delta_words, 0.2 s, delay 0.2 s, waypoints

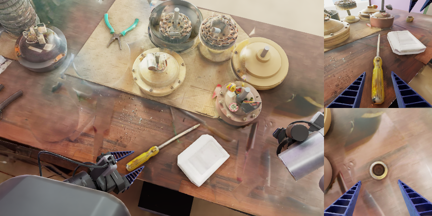R 398 899 241, 31 88 36, 76 0 -66, 79. L -77 924 200, 78 33 53, 56 0 -83, 55. Camera 972, 0 93 37, 100 0 0

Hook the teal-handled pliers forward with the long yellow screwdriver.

R right 1 up 1 tipaway 0 open 1 L down 19 away 2 cw 1 close 2
